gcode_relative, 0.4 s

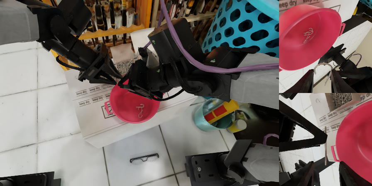R 230 -29 155, 23 68 -70, -8 -70 -71, 31. L 265 1 140, -28 -71 -65, 29 -71 64, 22. Camera 25 -19 539, 42 -10 -90, -11 -99 6

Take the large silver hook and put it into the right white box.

T1 G91 G1 X1.9 Y6.5 Z-6.0 A0.0 B0.0 C0.0 S30.1
T2 G91 G1 X-0.1 Y0.0 Z-0.8 A0.0 B0.0 C0.0 S16.5
